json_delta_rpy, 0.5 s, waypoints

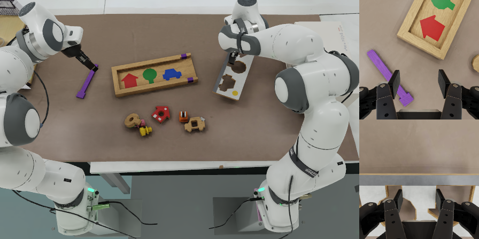R 594 -273 56, -1 -1 -100, 92 -38 0, 56. L 493 350 152, 0 -36 -93, -77 -60 23, 60. Camera -241 -13 1200, 42 0 -91, -1 -100 0

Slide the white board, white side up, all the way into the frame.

{"right": {"position": {"x": -18.1, "y": 44.1, "z": 6.2}, "rotation": {"roll": 0.1, "pitch": 0.5, "yaw": 39.6}, "grip": 0.19}, "left": {"position": {"x": -12.7, "y": -33.0, "z": -71.9}, "rotation": {"roll": -4.9, "pitch": -17.8, "yaw": -21.5}, "grip": 0.68}}
